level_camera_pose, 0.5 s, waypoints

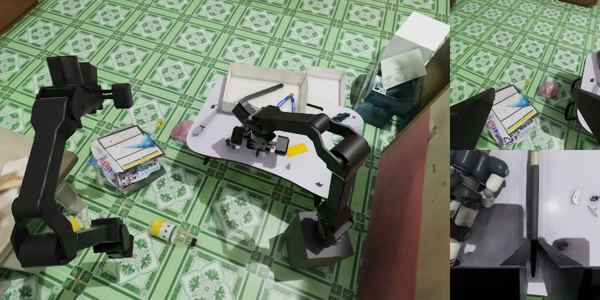R 112 851 492, 7 97 24, 96 -1 -27, 6. L -336 584 512, -3 64 77, 100 -1 4, 86. Camera 873, -1 87 49, 100 1 0
R528713373507597524596499473006 L416646378497564577600499504086

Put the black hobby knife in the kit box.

R528687373507597524597500474001
